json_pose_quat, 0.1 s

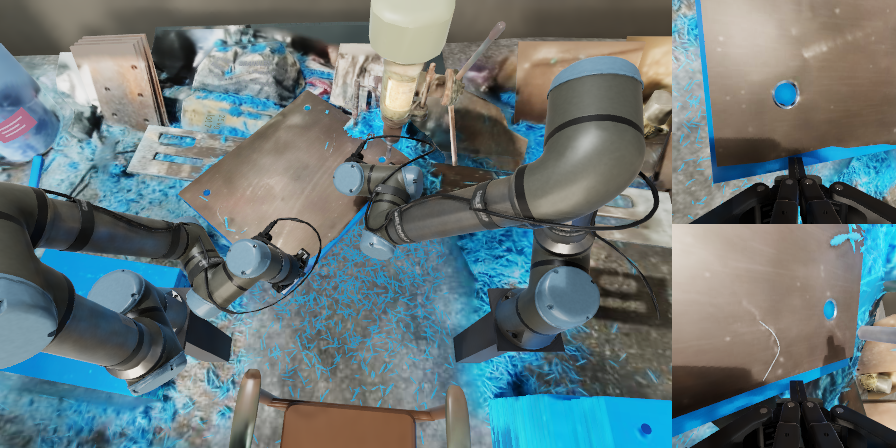R 395 -150 33, 47 -41 -78, 59 -51 63, 1. L 115 105 30, 25 -23 -94, 71 -62 34, 1. Camera -228 -15 1005, 45 2 -89, 1 -100 -2
{"right": {"position": [0.395, -0.150, 0.033], "rotation": [0.303, 0.858, 0.390, 0.139], "gripper": 0.001}, "left": {"position": [0.115, 0.105, 0.030], "rotation": [0.156, 0.898, 0.405, 0.069], "gripper": 0.001}}

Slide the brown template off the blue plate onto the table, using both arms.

{"right": {"position": [0.395, -0.150, 0.034], "rotation": [0.301, 0.859, 0.390, 0.139], "gripper": 0.000}, "left": {"rotation": [0.156, 0.896, 0.409, 0.070], "gripper": 0.000}}
